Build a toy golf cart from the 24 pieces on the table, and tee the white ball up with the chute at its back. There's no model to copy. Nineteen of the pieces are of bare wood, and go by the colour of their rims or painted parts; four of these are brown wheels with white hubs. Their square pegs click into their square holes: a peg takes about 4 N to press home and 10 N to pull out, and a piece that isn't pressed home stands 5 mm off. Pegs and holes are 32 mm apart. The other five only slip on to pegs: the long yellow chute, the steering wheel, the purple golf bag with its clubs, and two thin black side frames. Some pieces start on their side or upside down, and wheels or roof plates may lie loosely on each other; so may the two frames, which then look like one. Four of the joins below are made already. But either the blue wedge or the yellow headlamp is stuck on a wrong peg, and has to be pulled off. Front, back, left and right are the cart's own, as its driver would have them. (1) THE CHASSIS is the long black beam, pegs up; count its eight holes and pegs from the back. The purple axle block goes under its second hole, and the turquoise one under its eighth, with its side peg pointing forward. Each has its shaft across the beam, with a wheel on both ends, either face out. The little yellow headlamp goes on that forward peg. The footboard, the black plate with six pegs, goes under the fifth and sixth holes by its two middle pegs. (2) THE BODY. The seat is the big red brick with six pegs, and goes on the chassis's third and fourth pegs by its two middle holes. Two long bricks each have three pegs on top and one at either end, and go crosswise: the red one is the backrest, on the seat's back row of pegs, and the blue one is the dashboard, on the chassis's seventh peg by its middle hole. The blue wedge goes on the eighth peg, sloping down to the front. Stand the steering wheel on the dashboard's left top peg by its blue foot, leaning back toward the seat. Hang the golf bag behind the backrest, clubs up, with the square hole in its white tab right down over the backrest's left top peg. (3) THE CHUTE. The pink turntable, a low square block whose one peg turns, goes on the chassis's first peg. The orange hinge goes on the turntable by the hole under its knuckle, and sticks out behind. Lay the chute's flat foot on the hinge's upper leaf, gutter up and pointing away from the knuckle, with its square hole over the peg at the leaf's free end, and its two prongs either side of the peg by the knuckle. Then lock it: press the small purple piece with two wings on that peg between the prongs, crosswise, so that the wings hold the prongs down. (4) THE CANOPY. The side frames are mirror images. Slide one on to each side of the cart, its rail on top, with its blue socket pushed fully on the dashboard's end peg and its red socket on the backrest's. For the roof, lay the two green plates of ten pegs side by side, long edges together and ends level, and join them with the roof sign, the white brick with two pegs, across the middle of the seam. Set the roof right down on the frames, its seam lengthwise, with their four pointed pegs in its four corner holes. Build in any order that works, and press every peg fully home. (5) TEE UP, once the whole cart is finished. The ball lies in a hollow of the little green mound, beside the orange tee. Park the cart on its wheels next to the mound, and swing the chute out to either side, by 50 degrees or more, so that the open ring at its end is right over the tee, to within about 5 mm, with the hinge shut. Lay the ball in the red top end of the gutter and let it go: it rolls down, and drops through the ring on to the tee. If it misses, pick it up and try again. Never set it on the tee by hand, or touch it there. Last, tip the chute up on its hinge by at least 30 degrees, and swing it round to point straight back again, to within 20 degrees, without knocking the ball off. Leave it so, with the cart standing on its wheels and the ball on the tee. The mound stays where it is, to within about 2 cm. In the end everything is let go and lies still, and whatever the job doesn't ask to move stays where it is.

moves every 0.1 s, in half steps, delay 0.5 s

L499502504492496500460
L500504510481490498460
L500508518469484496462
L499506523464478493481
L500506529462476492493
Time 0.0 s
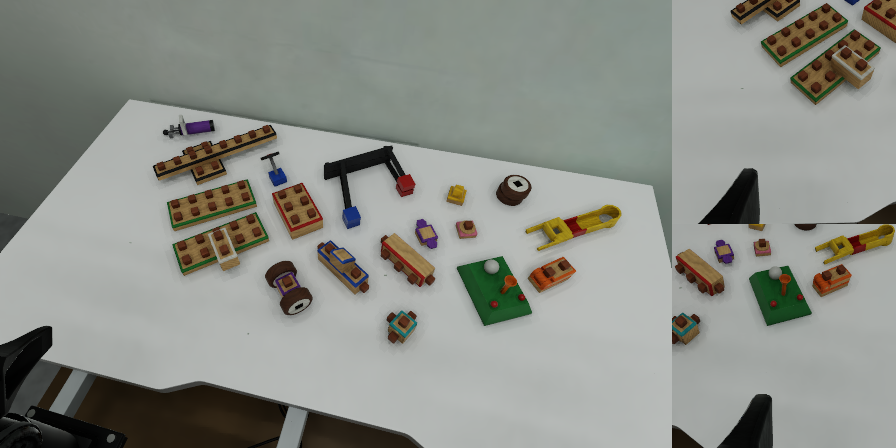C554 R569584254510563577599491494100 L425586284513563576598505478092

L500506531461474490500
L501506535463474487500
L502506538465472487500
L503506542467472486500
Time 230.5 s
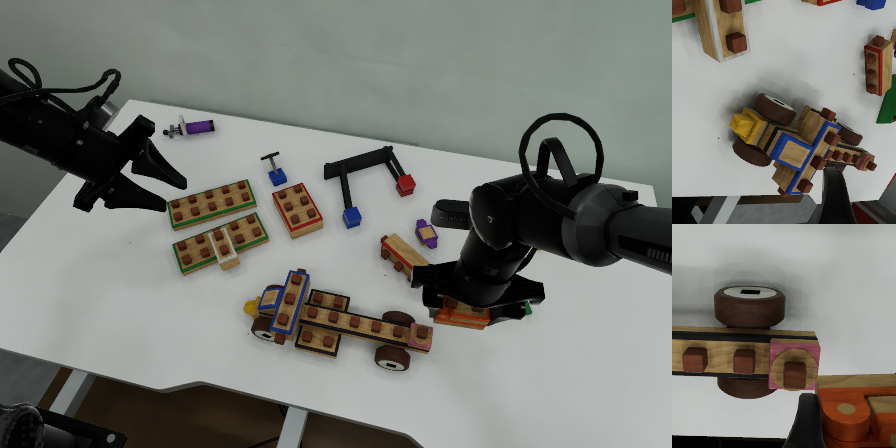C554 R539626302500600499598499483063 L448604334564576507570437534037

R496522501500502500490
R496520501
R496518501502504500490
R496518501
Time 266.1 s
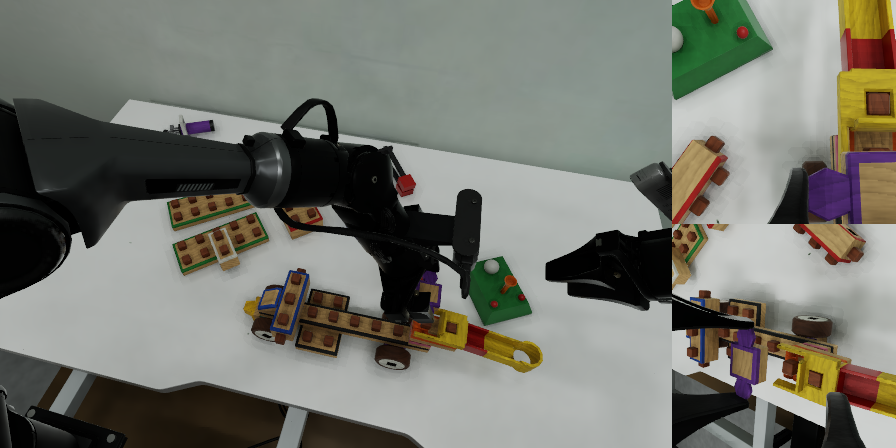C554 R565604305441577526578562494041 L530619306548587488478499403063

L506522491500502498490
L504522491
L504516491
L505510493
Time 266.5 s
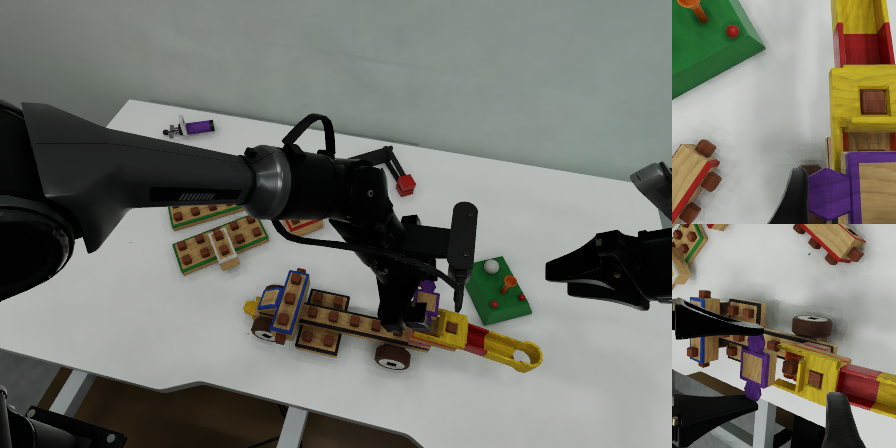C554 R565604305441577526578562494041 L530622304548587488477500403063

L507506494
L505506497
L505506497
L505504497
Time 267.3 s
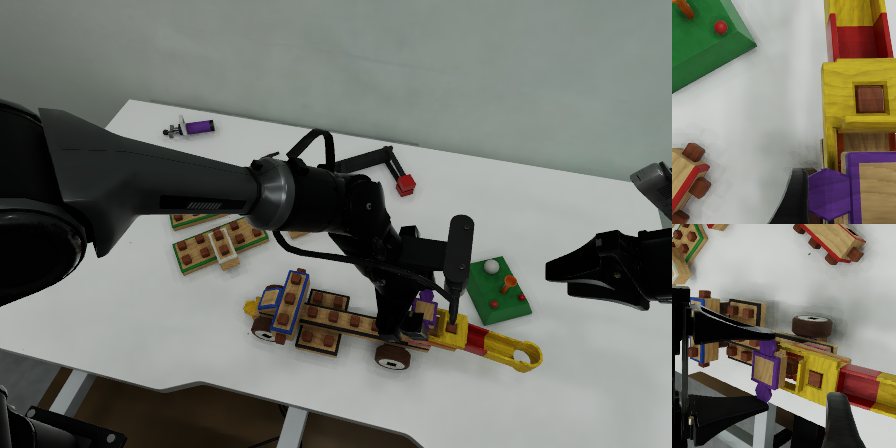C554 R565604305441577526578562494041 L530625303548587488476500403063

hold
hold
L506500499
L511502496
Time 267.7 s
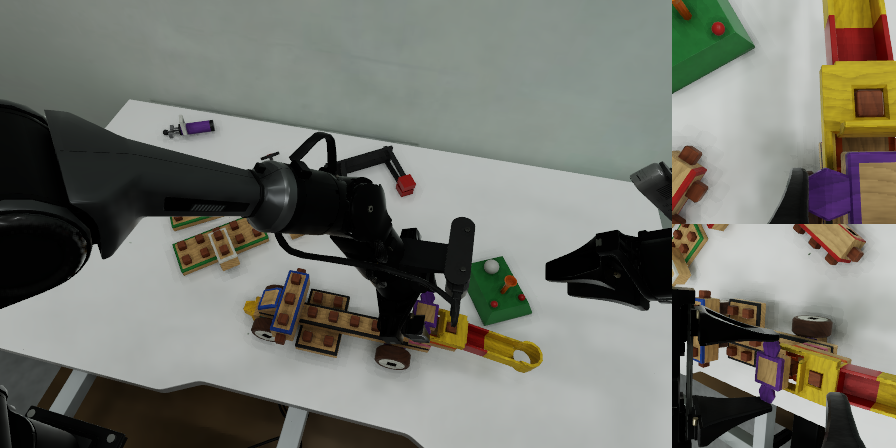C554 R565604305441577526578562494041 L530625303548587488476500403063

L510504498
L508504500
L504502501
L502500502
L502498502
hold
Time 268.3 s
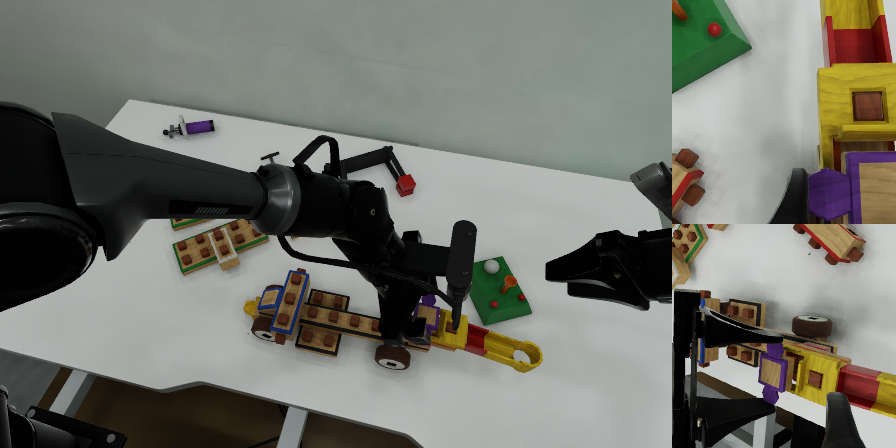C554 R565604305441577526578562494041 L531626302548587487475500403063

hold
hold
L502498502
L501502504
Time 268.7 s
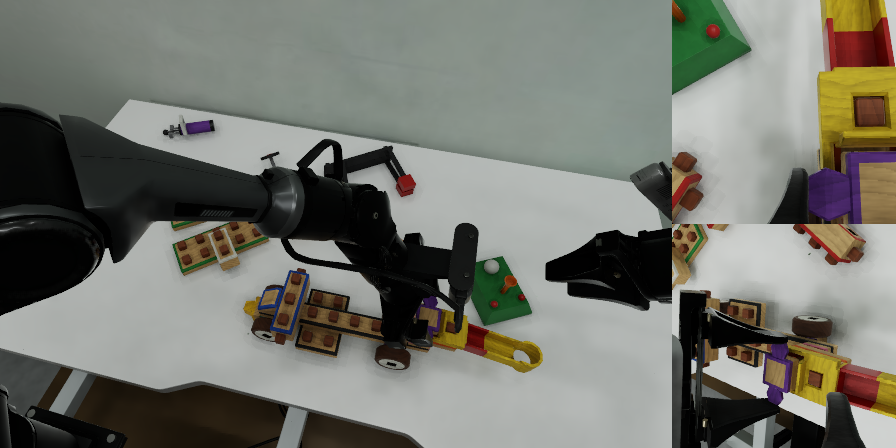C554 R565604305441577526578562494041 L532627302548587488476500403063

L499504506
L499508504
L499510504
L499508504
L497506505
L497504505
L497502505
L497502505
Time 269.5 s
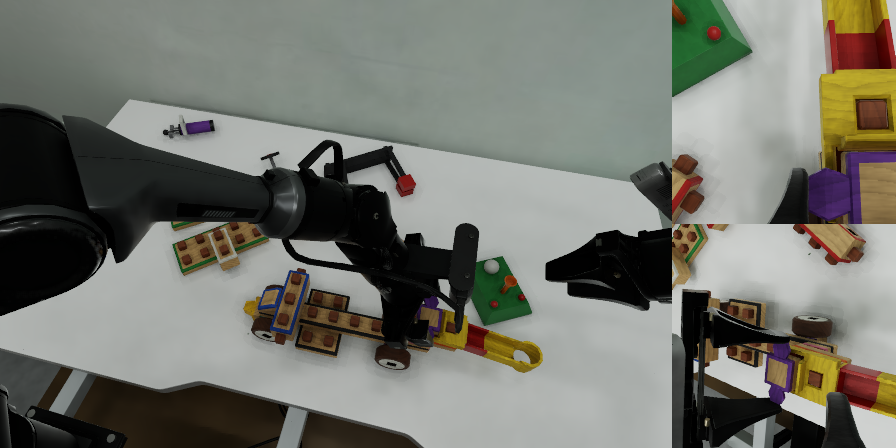C554 R565604305441577526578562494041 L532627302549586488475500403063

L497502505
L496502503
hold
L493522495499502504490
L487540488498502509490
L487536488498502509490
L483542489496502511490
L477548488495502513490
L479542488496502511490
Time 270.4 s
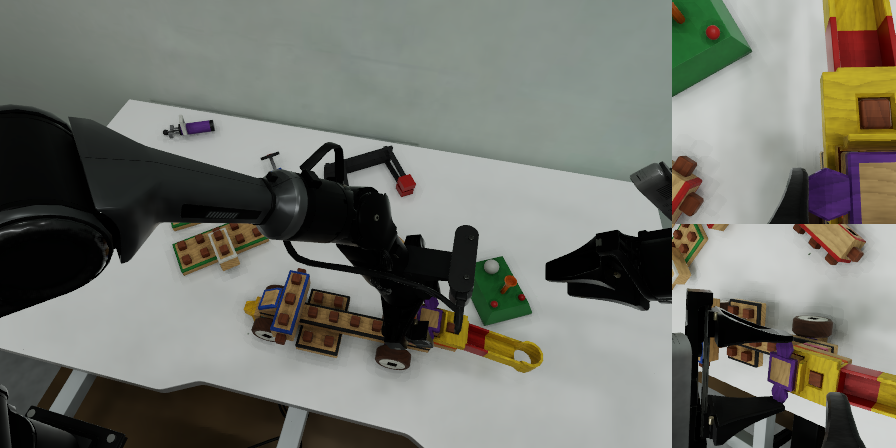C554 R565604305441577526578562494041 L532628302549587487475500403063

L479540488496502511490
L491514494499502504490
L502488502502500498490
L500492500
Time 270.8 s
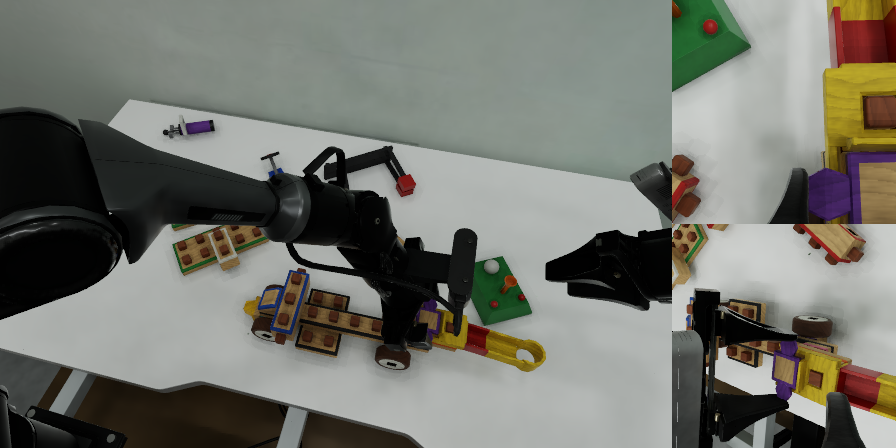C554 R565604305441577526578562494041 L532629302548587487475500403063

L500496500
hold
hold
hold
L500496500
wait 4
L500498500500500500514
L500498500500500500512
L500498500500500500509
hold
hold
hold
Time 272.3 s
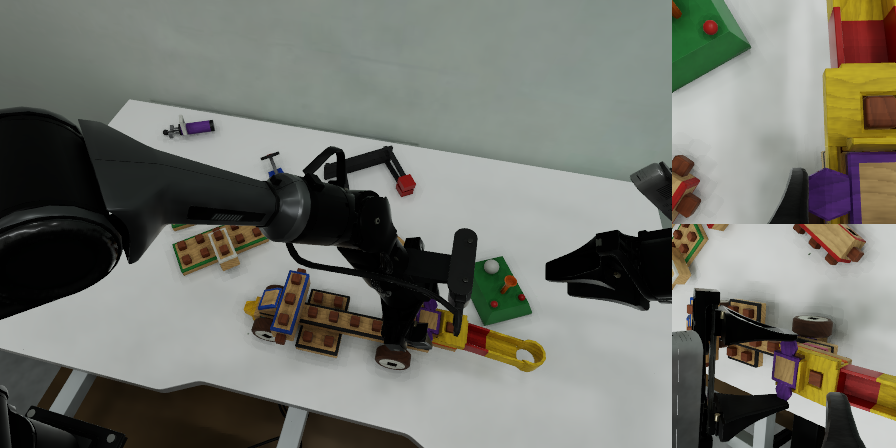C554 R565604305441577526578562494041 L532629302548587487475500403064

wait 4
L484474503500500500505
L469448506500500500505
L459450519496488503500
L455468530493476506500
L455492538490464510500
L457504541486458511500
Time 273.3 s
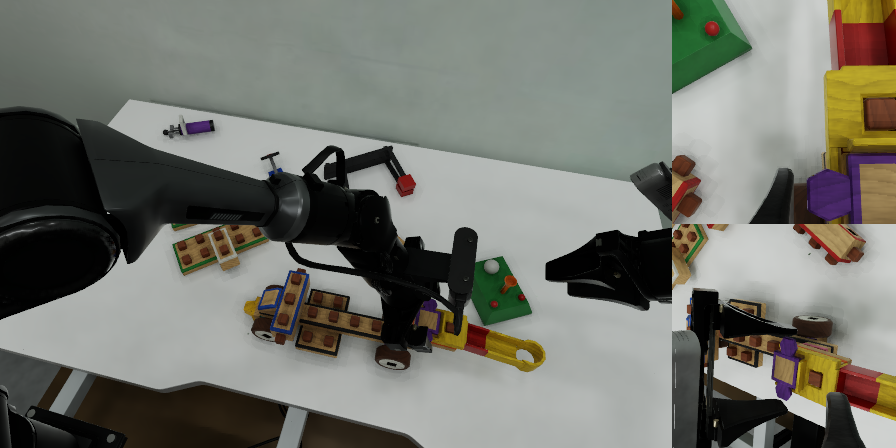C554 R565604305441577526578562494041 L532627303549586488475501403076

L460508543486456511500
L460508545486454509500
L462508544487454509500
L463508546487454509500
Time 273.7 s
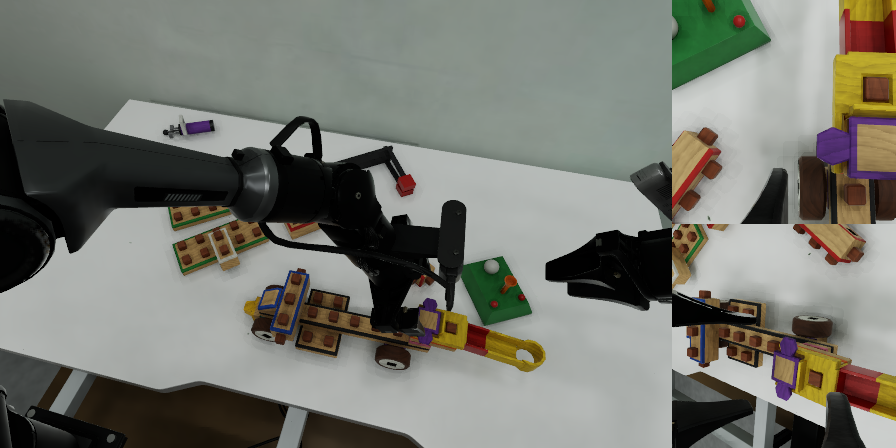C554 R565604305441577526578562494041 L526620307549587492486499401077

L463508546489454508500
L463508548489452508500
L465506550489452508500
L466506552489452508500
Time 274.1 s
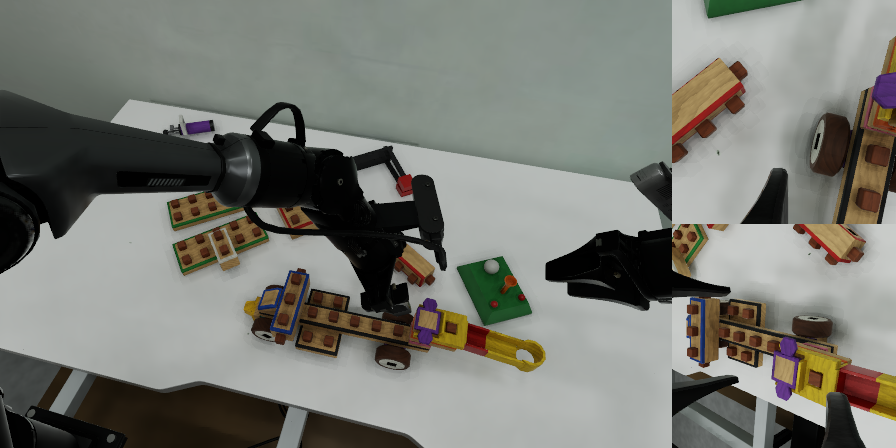C554 R565604305441577526578562494041 L520621314545589497512491401077

L466506552489454506500
L465510550487454509500
L465516548487454509500
L465518546488454511500
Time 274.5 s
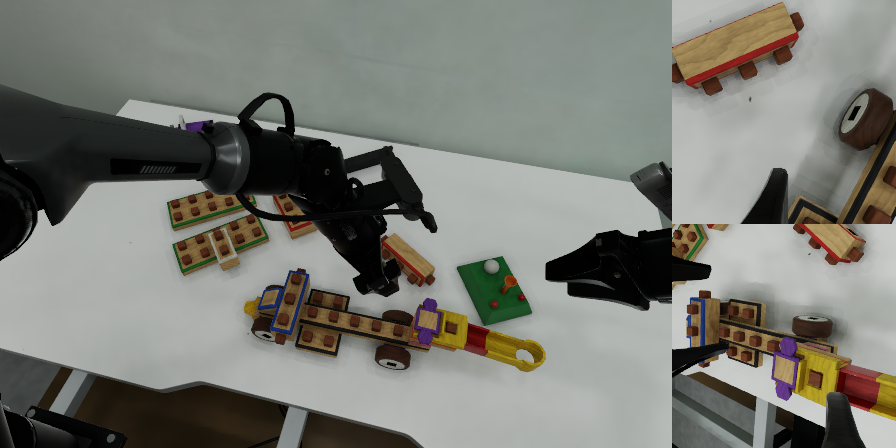C554 R565604305441577526578562494041 L514623322540592504542486410077

L463518546488454511500
L463518546486454511500
L463518546486454509500
L461520547486454509500
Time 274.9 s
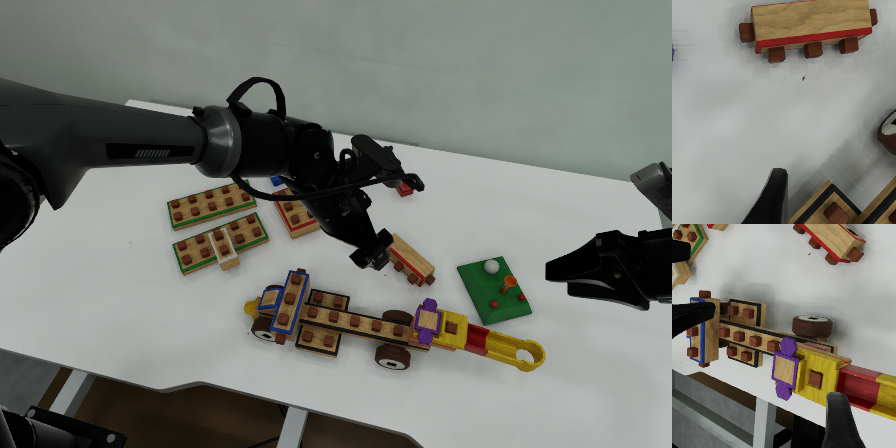C554 R565604305441577526578562494041 L509623330535593509564483425077

L461522547486454511500
L461522547488454511500
L462522544488454511500
L462522544488454511500
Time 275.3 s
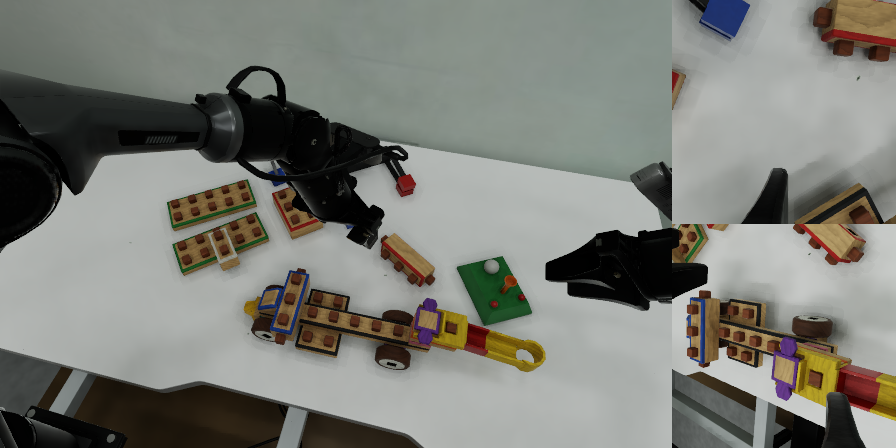C554 R565604305441577526578562494041 L503624338528595511582483446077

L462524544486454509500
L460524545486454509500
L460528545486454511500
L460528545486454511500
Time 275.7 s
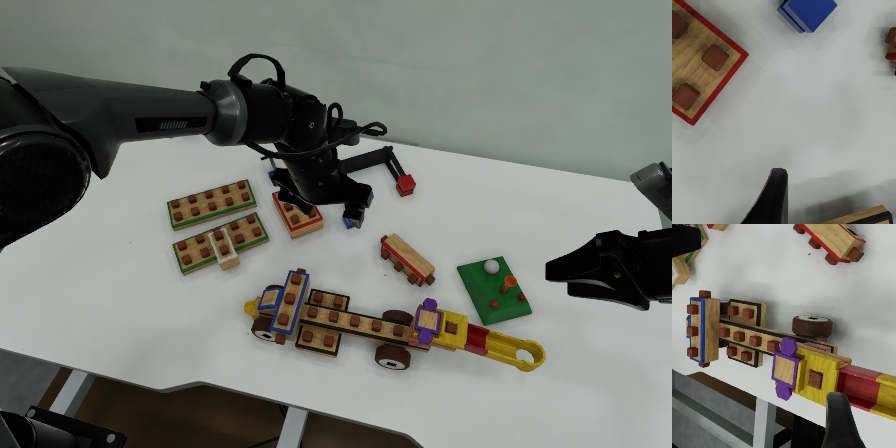C554 R565604305441577526578562494041 L498627345520597512594484470077

L460530543486454511500
L457532541486454511500
L457538541486454511500
L461540539487456509500
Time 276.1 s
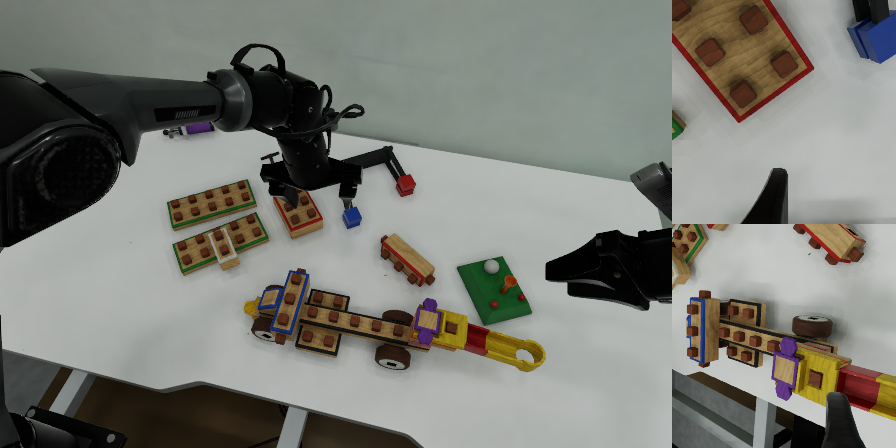C554 R565604305441577526578562494041 L493630353513599510599487497077

L471534526489468508500
L477534517491478506500
L482534514493484506500
L484534511495488505500
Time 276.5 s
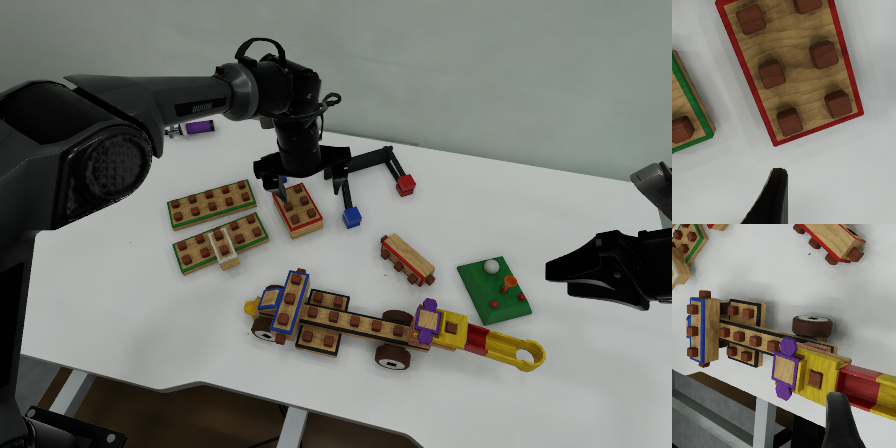C554 R565604305441577526578562494041 L487634361506600506597493524077

L485532507495490505500
L487528507495492505500
L487524507496492503500
L487522507496492503500
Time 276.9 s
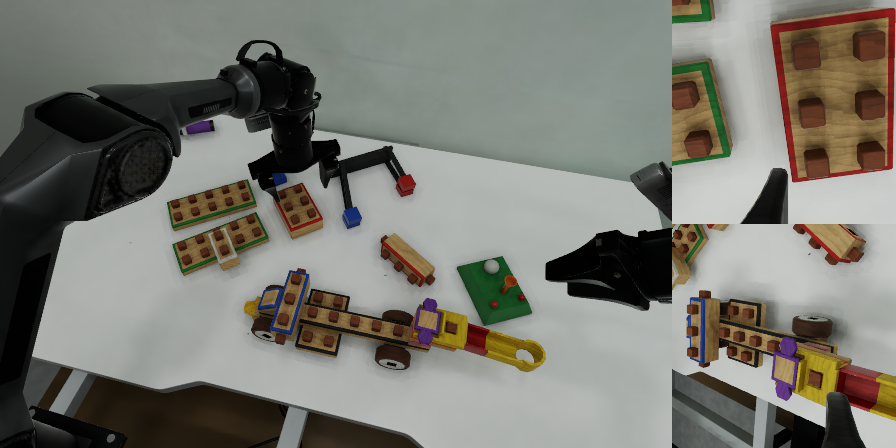C554 R565604305441577526578562494041 L484639364503600503593496537077

L487524507496492503500
L489522506496492503500
L491518504496496503500
L490512502
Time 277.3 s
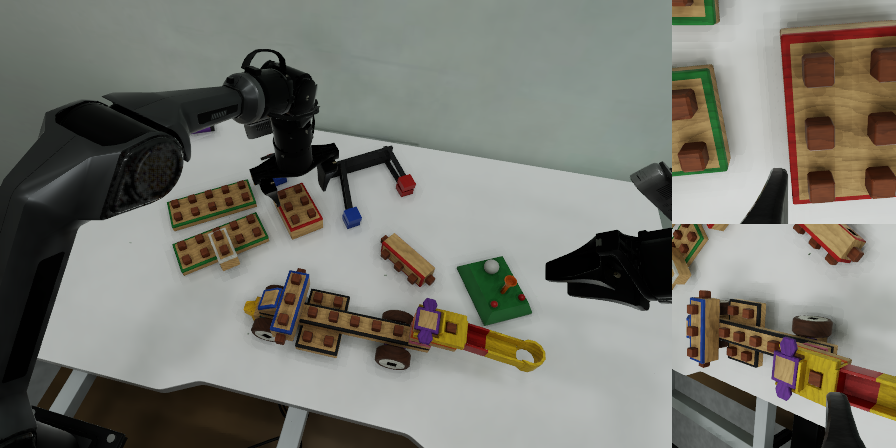C554 R565604305441577526578562494041 L483642365502600502591497541077

L492508500
L492508500
L494508499
L494508499
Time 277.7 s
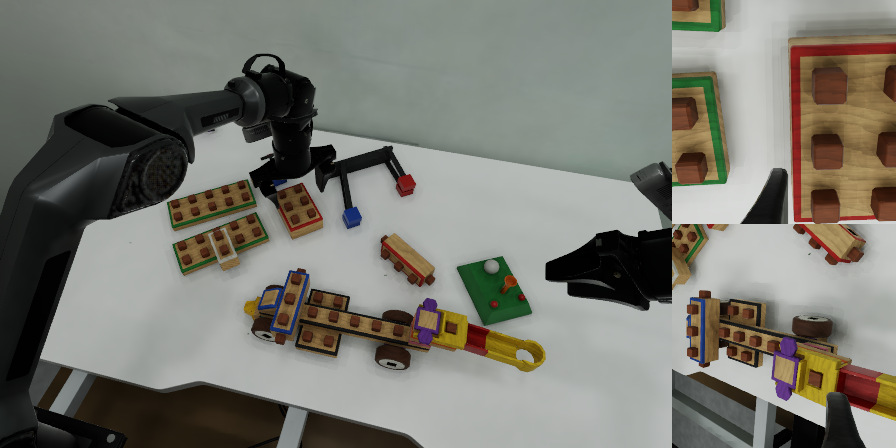C554 R565604305441577526578562494041 L483644366502600501590498544077

L493506497
L496504499
hold
hold
hold
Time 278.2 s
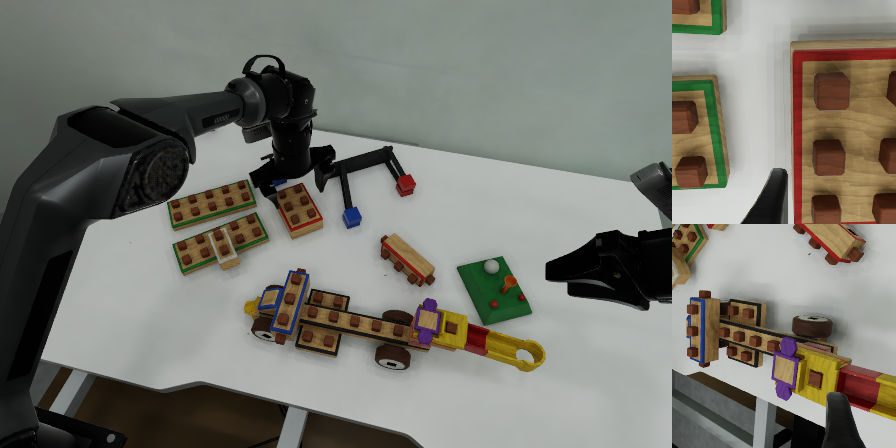C554 R565604305441577526578562494041 L482645367501600501589498545077

hold
hold
L500516502
L500528502
